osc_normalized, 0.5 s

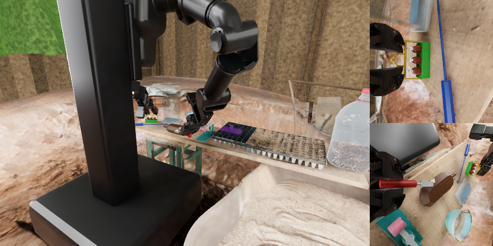R 149 -164 57, 41 58 -70, 82 -58 0, 18. L 332 232 64, 68 27 -68, -37 93 0, 31. Camera -701 -649 447, 82 48 -32, 51 -86 0

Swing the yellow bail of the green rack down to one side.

[0.000, 0.000, 0.000, 0.000, 0.000, 0.000, 1.00, 0.070, 0.023, -0.035, -0.158, 0.417, 0.000, 1.00]
